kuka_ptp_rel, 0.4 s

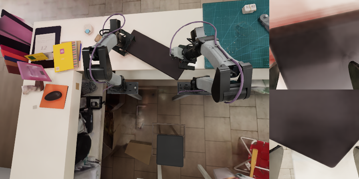R joints 9 71 34 -49 -22 -79, 165 -174 11, -1 38 -93, 100 -2 -2, 87. L joints 1 87 43 -28 6 -58, 281 185 10, 30 -10 -95, 80 -52 31, 86. Camera -123 5 856, 13 16 -98, 3 -99 -16

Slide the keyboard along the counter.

R: PTP_REL {A1 9.27, A2 -3.80, A3 -2.26, A4 4.46, A5 2.78, A6 15.73}
R: GRIP(86.9)
L: PTP_REL {A1 1.94, A2 6.84, A3 7.00, A4 -1.21, A5 2.72, A6 7.05}
L: GRIP(86.7)
